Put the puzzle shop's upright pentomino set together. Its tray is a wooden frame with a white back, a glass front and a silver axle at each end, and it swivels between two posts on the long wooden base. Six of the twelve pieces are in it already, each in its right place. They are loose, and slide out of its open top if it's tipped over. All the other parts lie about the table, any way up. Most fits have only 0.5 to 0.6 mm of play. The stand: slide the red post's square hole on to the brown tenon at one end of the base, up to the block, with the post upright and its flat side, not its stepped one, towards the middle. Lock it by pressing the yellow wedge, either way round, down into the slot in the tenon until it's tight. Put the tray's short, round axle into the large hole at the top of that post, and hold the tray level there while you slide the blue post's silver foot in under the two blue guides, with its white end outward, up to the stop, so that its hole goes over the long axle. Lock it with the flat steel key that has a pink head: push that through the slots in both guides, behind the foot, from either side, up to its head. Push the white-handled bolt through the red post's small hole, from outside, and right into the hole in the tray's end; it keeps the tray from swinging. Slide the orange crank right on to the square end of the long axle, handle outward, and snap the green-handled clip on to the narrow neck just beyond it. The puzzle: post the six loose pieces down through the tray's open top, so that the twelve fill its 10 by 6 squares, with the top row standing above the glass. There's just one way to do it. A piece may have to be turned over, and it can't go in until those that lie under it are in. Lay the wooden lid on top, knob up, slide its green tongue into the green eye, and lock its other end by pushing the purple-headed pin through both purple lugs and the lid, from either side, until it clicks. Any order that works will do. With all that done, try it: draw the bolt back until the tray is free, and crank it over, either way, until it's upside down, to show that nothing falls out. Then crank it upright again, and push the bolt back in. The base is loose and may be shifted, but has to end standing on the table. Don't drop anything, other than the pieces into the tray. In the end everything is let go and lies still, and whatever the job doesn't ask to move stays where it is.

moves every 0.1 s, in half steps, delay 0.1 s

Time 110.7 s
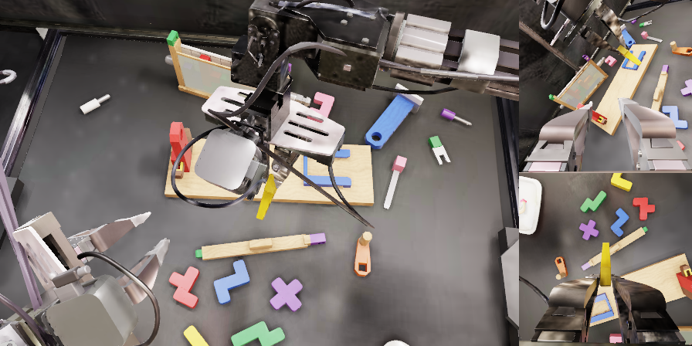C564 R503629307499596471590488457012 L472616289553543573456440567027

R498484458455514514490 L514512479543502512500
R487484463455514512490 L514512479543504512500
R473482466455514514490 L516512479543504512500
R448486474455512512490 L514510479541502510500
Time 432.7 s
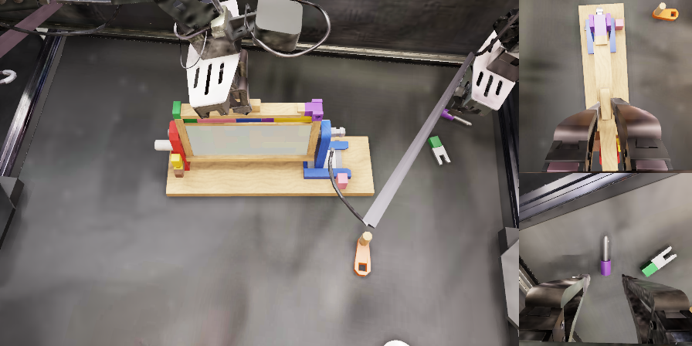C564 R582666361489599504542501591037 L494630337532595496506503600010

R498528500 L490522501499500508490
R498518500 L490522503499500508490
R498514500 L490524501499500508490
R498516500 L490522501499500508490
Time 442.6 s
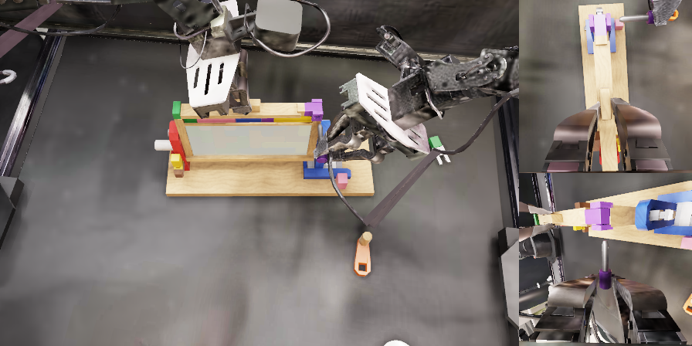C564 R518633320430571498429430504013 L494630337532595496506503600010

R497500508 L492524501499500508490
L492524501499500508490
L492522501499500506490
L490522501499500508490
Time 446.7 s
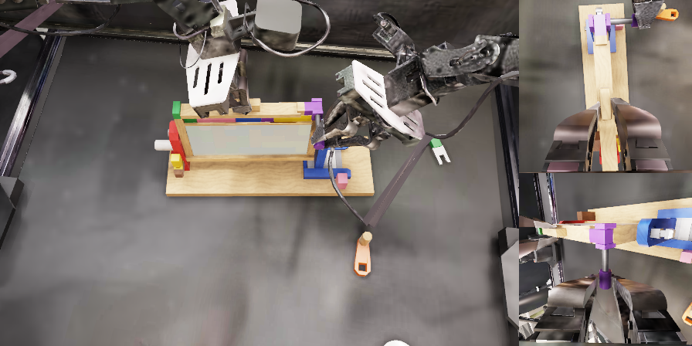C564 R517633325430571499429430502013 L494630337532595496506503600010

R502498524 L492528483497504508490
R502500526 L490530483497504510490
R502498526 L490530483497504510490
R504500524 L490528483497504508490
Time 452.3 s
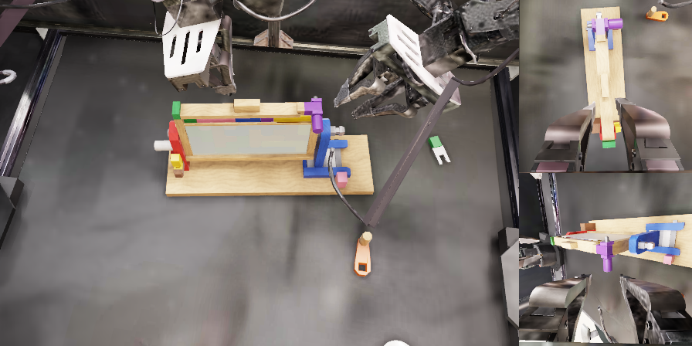C564 R526625329435576502424435505044 L490617338531595496506503600020

R516544454506500475500
R522554454506506471500
R520552450506504471500
R519556446508500471500
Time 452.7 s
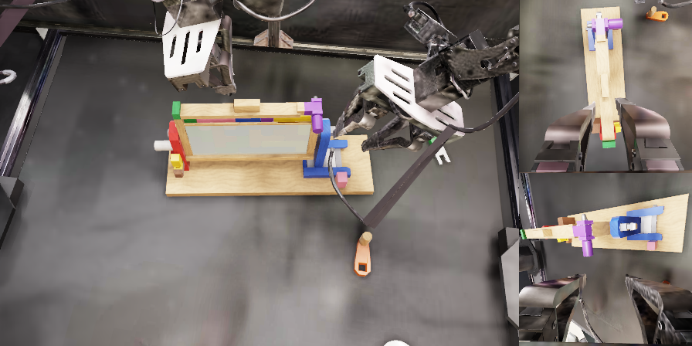C564 R527632321446584505416446506046 L490617338531595496506503600020

R526560448507502469500
R524556452508502471500
R526558450507502469500
R527564445507502465500
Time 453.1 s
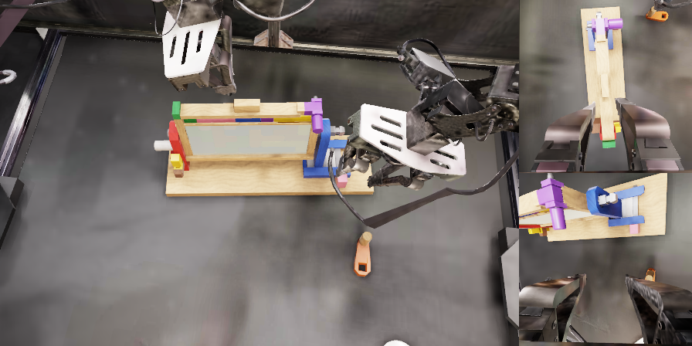C564 R530638313458590509410457508046 L490617338531595496506503600020

R526562450505500467500
R526562450507500467500
R528564447507504465500
R528558451507502469500
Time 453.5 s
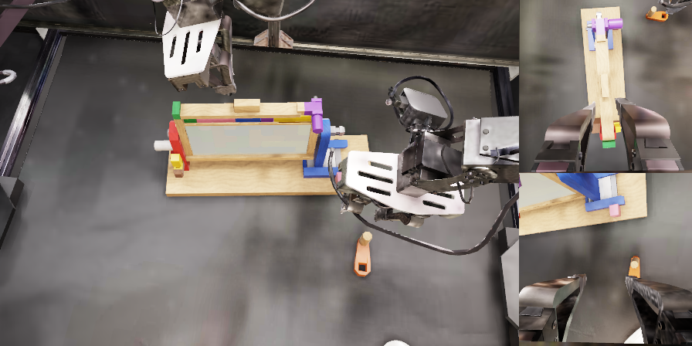C564 R533647302476596512404475511046 L490617338531595496506503600020

R528554453507502467500
R527550460507504467500
R525546460505502469500
R514542477506500479500
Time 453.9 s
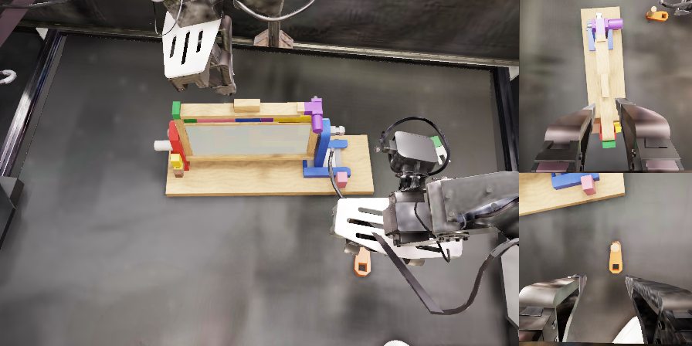C564 R536655293494599515401492513046 L490617338531595496506503600020

R509540491505500486500
R508536501503500490500
R504530502503500494500
R504528502503500494500
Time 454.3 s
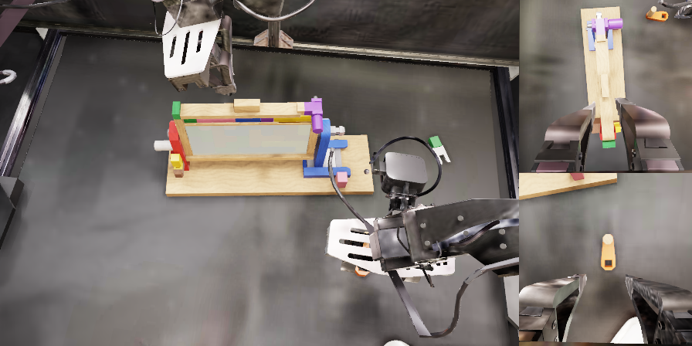C564 R537660291499599516401497514046 L490617338531595496506503600020

R508526501503500494500
R508524501503500494500
R510526503503500494500
R512526501501498494500
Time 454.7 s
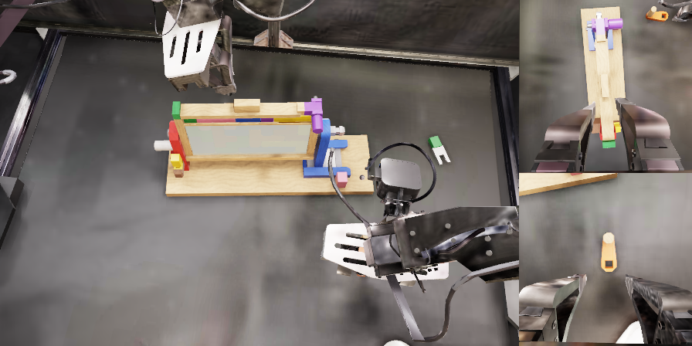C564 R537663291500599516401498514046 L490617338531595496506503600020

R512520503501498494500
R514514503503498494500
R514512505
R514512505
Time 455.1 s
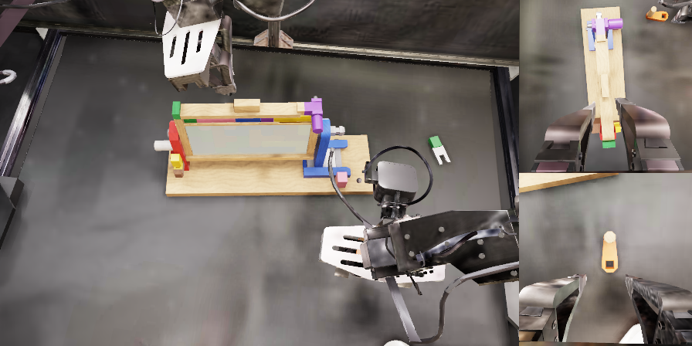C564 R536664291501599517401498514046 L490617338531595496506503600020

R514512505
R514510505
R512508503
R508506501
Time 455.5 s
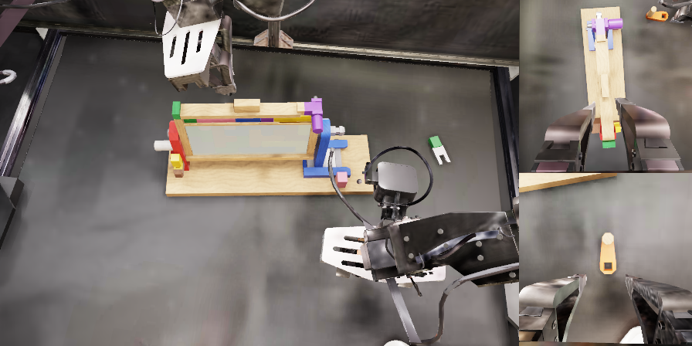C564 R537665291502598518401500514046 L490617338531595496506503600020

R504504500
hold
hold
hold
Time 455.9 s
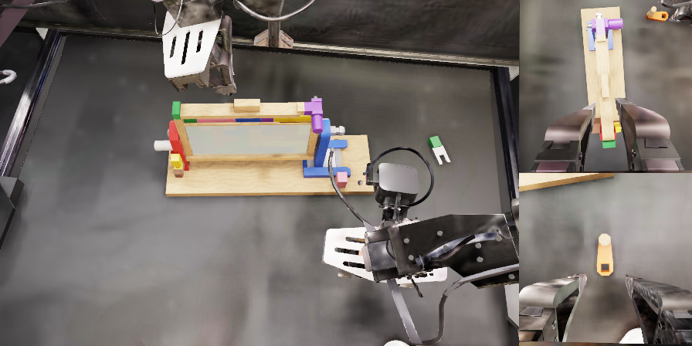C564 R538666291503598518401500513046 L490617338531595496506503600020

hold
R498512500
R500522504
R501526506
R501516506
R501514508
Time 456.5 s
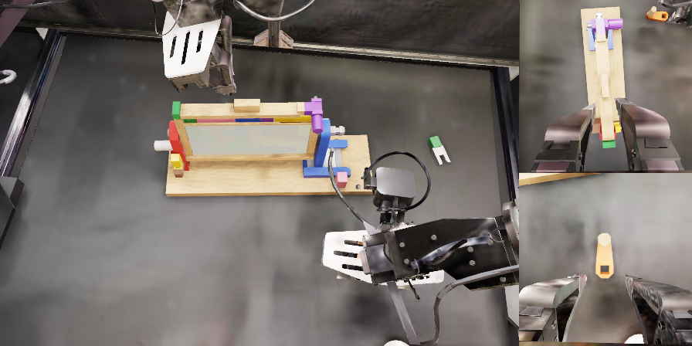C564 R538669291503598518401501513046 L490617338531595496506503600020

R501514508
R503516508
R501516508
R501516508
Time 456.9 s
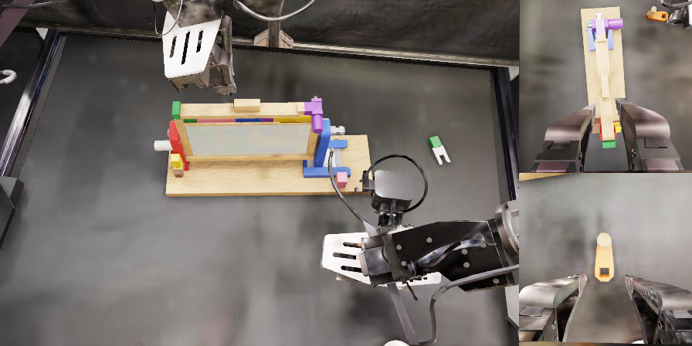C564 R538672292503598518401501512046 L490617338531595496506503600020

R501512508
R501508508
R501502506
R503502506
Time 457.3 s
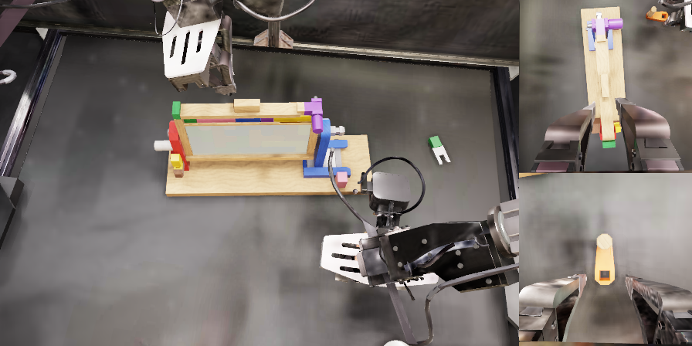C564 R538673292503598518401501512046 L490617338531595496506503600020

R500498504
R500500504
hold
hold
hold
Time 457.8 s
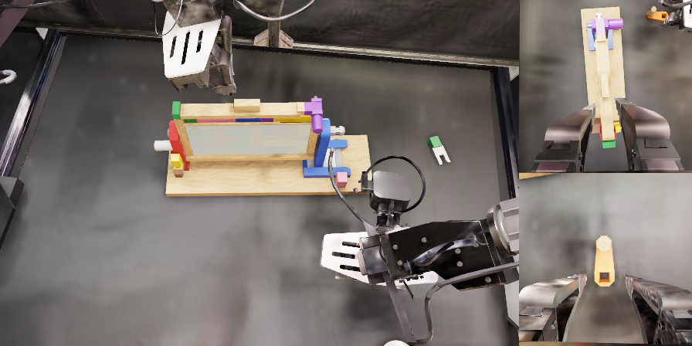C564 R538673292503598518401501513046 L490617338531595496506503600020

hold
R500498500498500500460
R500498500498500500460
R498498500498500502468
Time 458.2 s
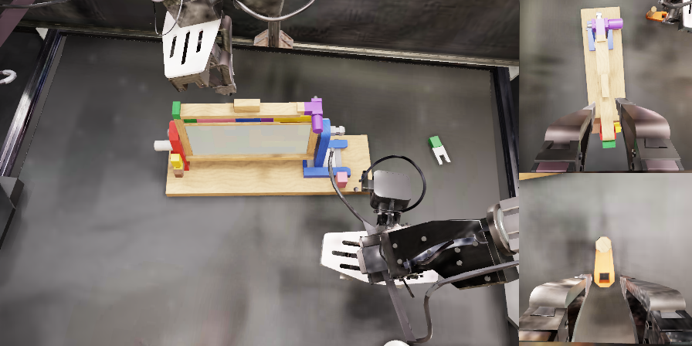C564 R538673293503598517401501514023 L490617338531595496506503600020

R498498500500500500479
R498498500500500502479
R500500498500500500479
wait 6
R500474500
R500448500
R496430500
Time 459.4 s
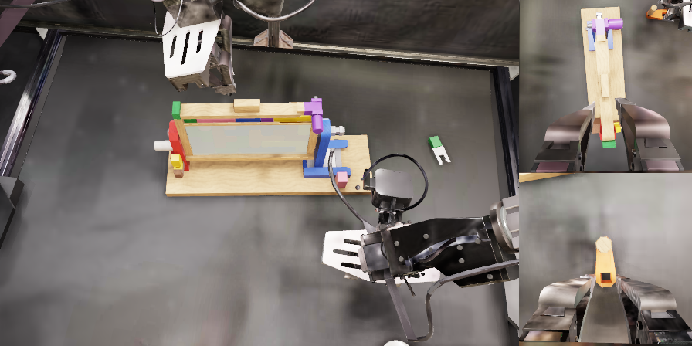C564 R539671293504598517401501514023 L490617338531595496506503600020

R492424501
R492450499
R494474499
R490490499
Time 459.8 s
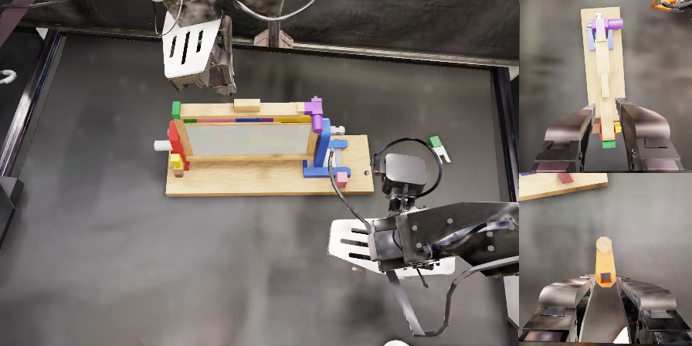C564 R540662293504598517401502515023 L490617338531595496506503600020

R490494499
R490494499
R490494499
R494496499
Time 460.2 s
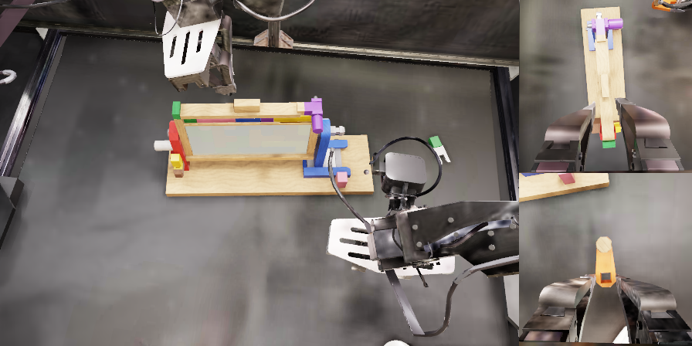C564 R539661293504598517401501515023 L490617338531595496506503600020

R494496499
R498500500
hold
hold
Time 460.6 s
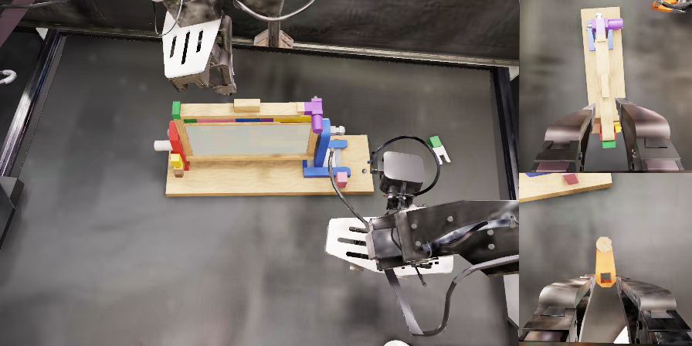C564 R538661293503598517401501514023 L490617338531595496506503600020

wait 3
R501498508488510499490
R501496516476522500490
R502494528468532501490
R503494530464534501490
R502492528464534503490
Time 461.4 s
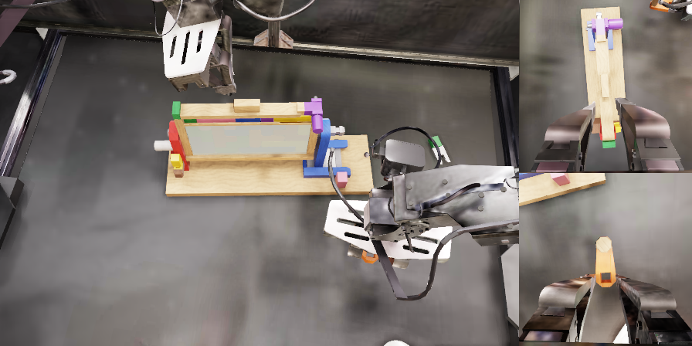C564 R538660296504600500404503526023 L490617338531595496506503600020

R500492528464534505490
R501494530464534507490
R501496530465534509490
R498494528463534511490
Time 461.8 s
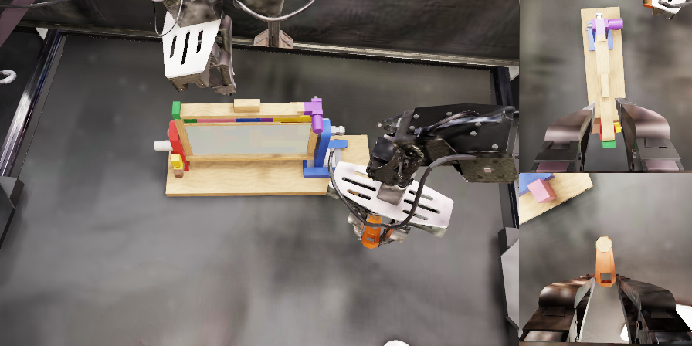C564 R539658300499598482409506540023 L490617338531595496506503600020

R497492530465534513490
R499492530465534515490
R499492530465534517490
R499492530468534519490
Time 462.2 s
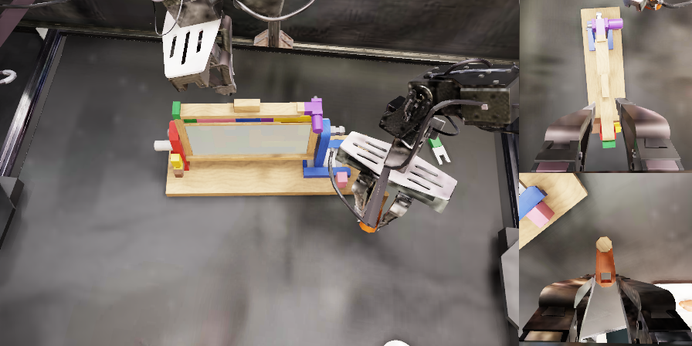C564 R538657305485592464417508555023 L490617338531595496506503600020

R501494530468534519490
R502496526468534521490
R504496526468534521490
R502496526468534523490
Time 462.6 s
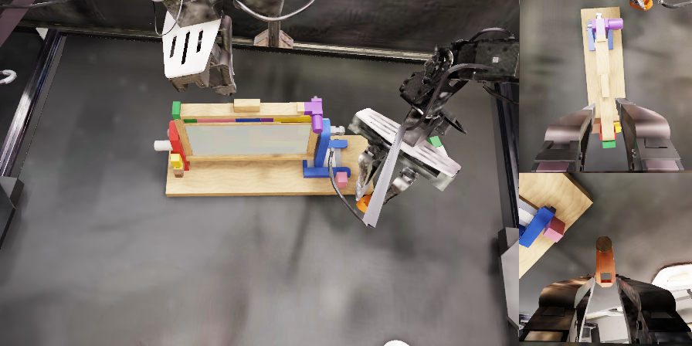C564 R537654312463580453428508569023 L490617338531595496506503600020

R502494528470536523490
R502494526472536525490
R502494526474536526490
R500492528476536526490
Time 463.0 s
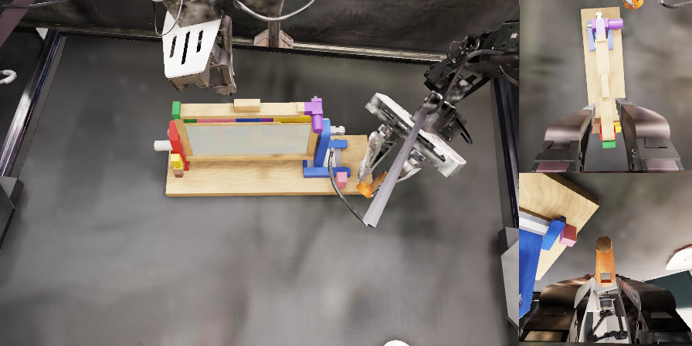C564 R537653317445568451440508579023 L490617338531595496506503600020

R501492530476538528490
R503492530476538528490
R503492532478540528490
R501490534483540530490
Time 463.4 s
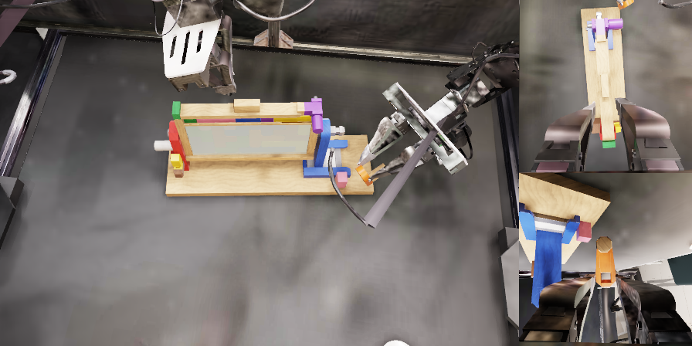C564 R537651324423550460457507590022 L490617338531595496506503600020

R501490534485540529490
R503492536486542527490
R505490536488542527490
R505490538492542527490
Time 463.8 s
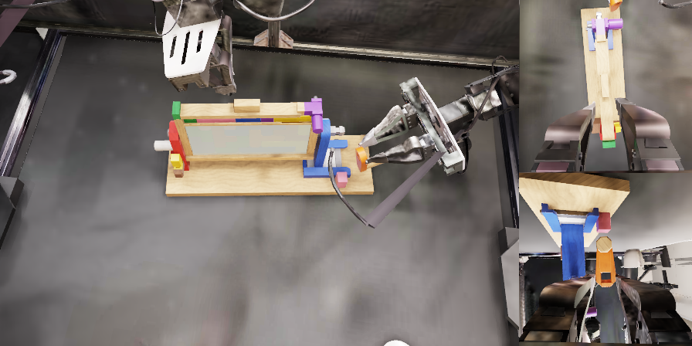C564 R536649329410536474474506596022 L490617338531595496506503600020

R507492534494540523490
R506496524495532516490
R499498516497520512490
R495500508499512508490
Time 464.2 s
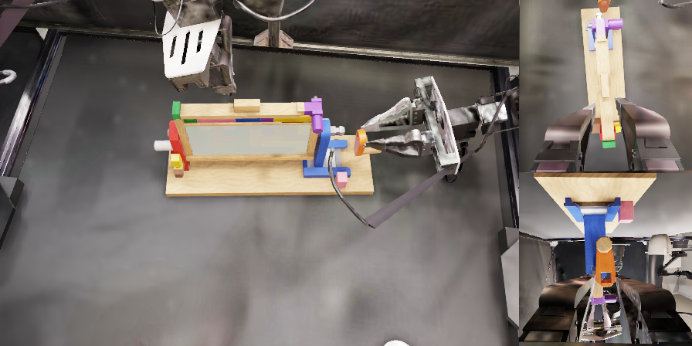C564 R536648335403524492492503600022 L490617338531595496506503600020

R491500507499510508490
R488500501499508506490
R488500501499506506490
R488502501499506506490
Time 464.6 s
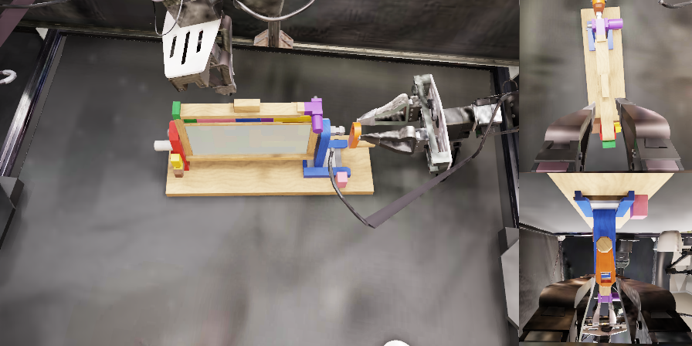C564 R534647338402520497497501600022 L490617338531595496506503600020

R492502501498506504490
R496502498
R502502496
R502504496
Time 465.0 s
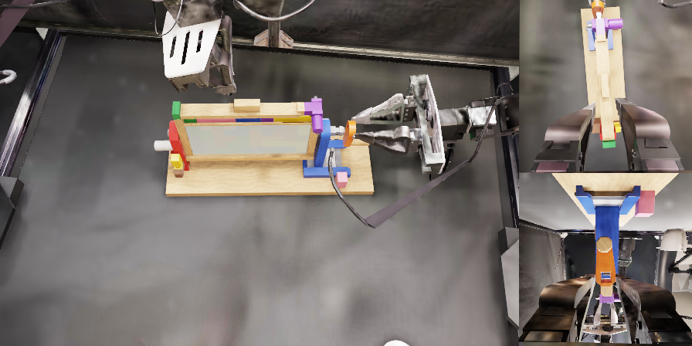C564 R533647338402519499499499600022 L490617338531595496506503600020

R504504496
R504502496
R501502494
R502502496
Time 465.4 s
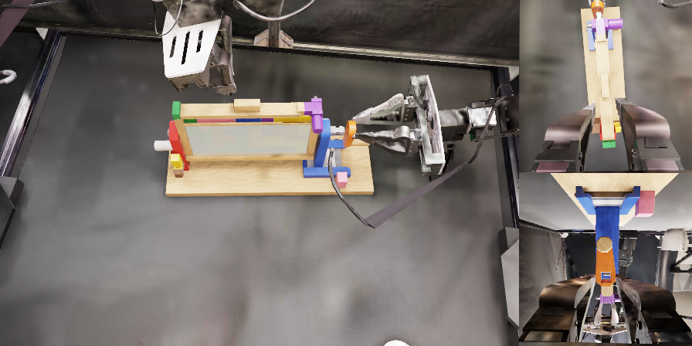C564 R533647338402518500500500600022 L490617338531595496506503600020

hold
hold
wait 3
R496502500
R492502499500498498490
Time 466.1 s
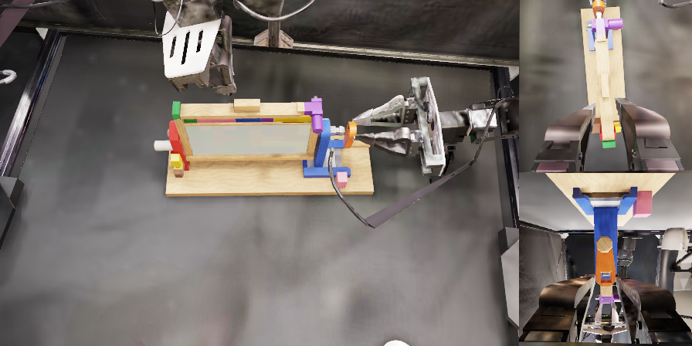C564 R533647338402518500500501600022 L490617338531595496506503600020

R494500501
R496500502
R499496506
R498496504
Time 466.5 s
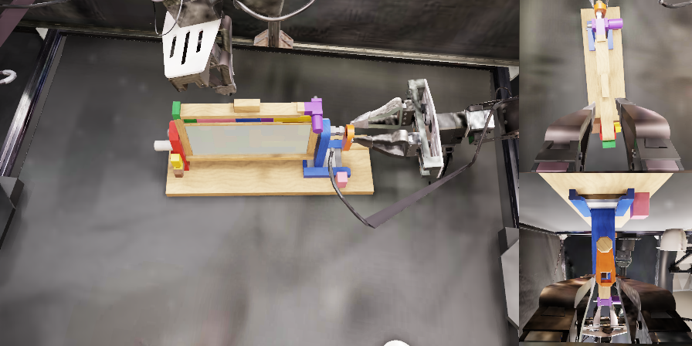C564 R532648337402519499499501600022 L490617338531595496506503600020

R499498506
R499498506
R498496504
R500498504
R500498504
R500496504
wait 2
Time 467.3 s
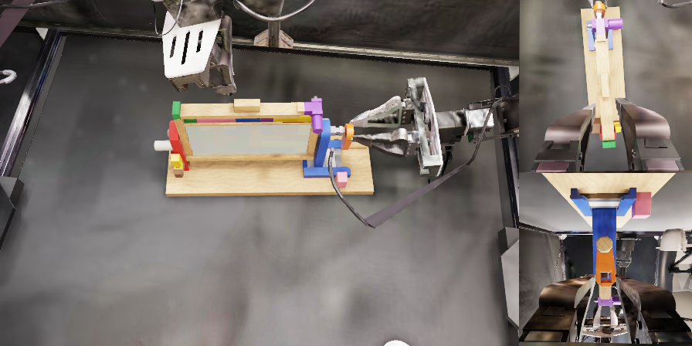C564 R532648337402519499499501600022 L490617338531595496506503600020

hold
R496498504500500502490
R492498503
R490500501
R488502495
R485504493
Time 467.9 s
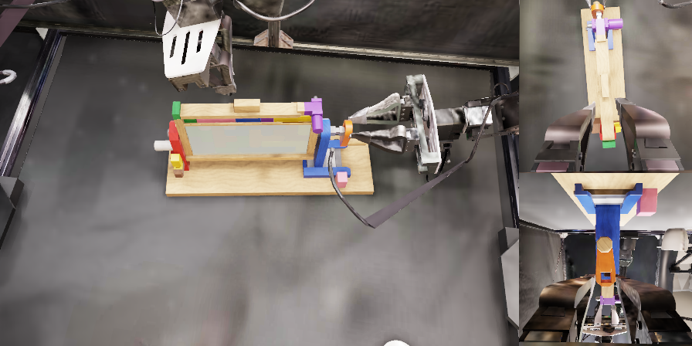C564 R531647338402518499499500600022 L490617338531595496506503600020

R481504494
R479502492498496502490
R477502492
R477498494
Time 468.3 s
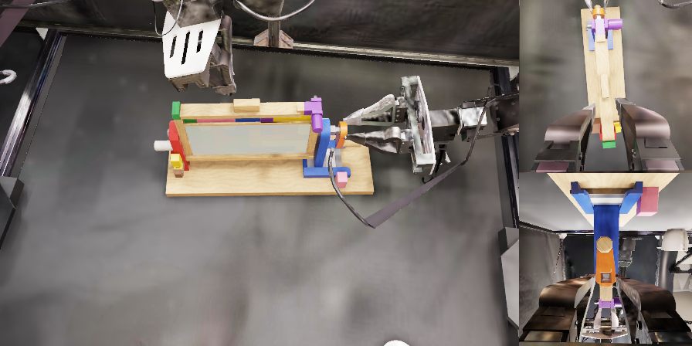C564 R529647338402519498498501600022 L490617338531595496506503600020

R479500494
R479500492
R479500492
R479498492
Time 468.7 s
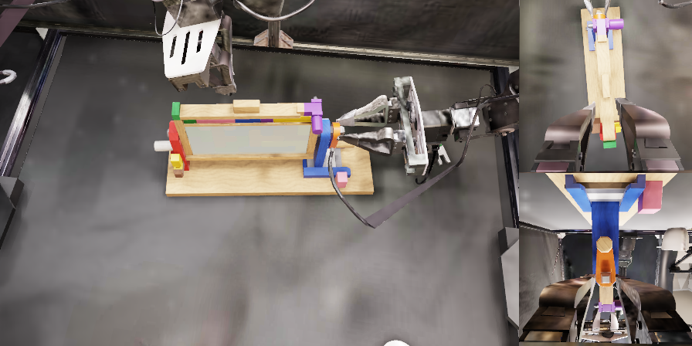C564 R527647337402518498498501600022 L490617338531595496506503600020

R485498493
R492498495
R491500493
R491500493
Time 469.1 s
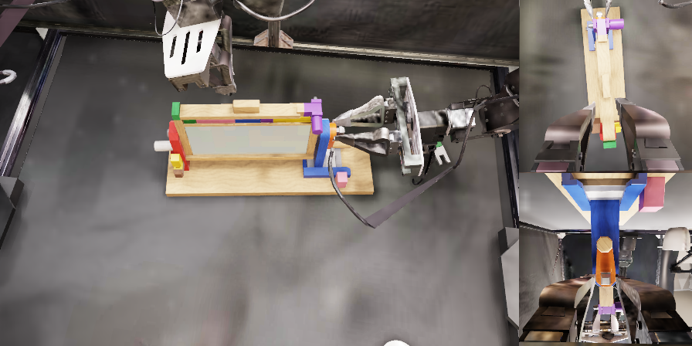C564 R526647337402518499499501600022 L490617338531595496506503600020

R491500493
R491500493
R493500493
R493500491
R495498494
